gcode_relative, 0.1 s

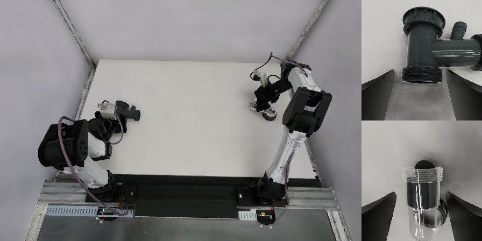R 430 -375 49, 12 44 -89, 76 -62 -21, 75. L 344 343 33, 95 -6 -32, -8 -99 -6, 79. Camera -120 20 846, 49 1 -87, 2 -100 0

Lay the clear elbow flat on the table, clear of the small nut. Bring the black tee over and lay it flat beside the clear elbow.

T1 G91 G1 X-0.4 Y-0.6 Z0.3 A0.0 B0.0 C0.0 S74.3
T2 G91 G1 X0.3 Y0.6 Z0.1 A0.0 B0.0 C0.0 S78.3
